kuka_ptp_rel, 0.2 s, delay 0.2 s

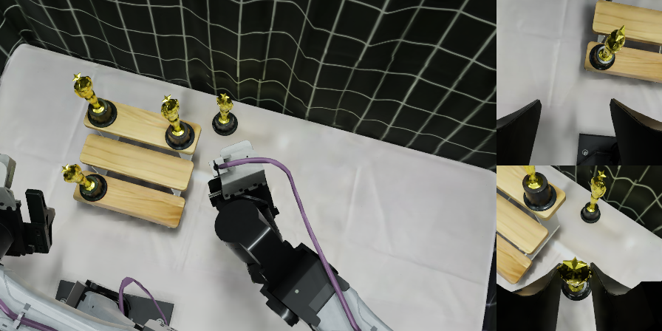R joints 60 71 53 -13 24 13, 238 57 202, 75 47 -47, 54 -84 2, 28. L joints 77 52 59 -78 45 62, 129 353 208, 74 7 -67, 11 -99 2, 70. Camera 55 -5 1057, 24 5 -97, 21 -98 0

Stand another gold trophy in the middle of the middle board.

R: PTP_REL {A1 2.88, A2 9.78, A3 11.02, A4 -1.97, A5 2.31, A6 1.69}
R: GRIP(0.0)
L: GRIP(70.2)
